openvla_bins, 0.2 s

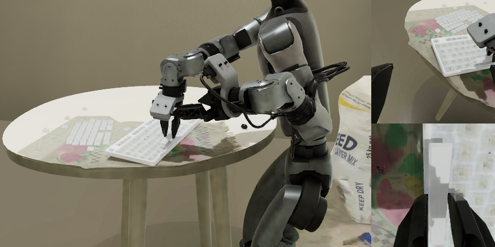R -41 25 1203, -6 93 36, -94 -18 29, 15. L 11 -34 945, -76 7 64, 60 -30 74, 82. Camera 423, 0 -95 -30

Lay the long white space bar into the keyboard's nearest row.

126 133 131 128 128 128 0 128 128 128 128 128 128 255
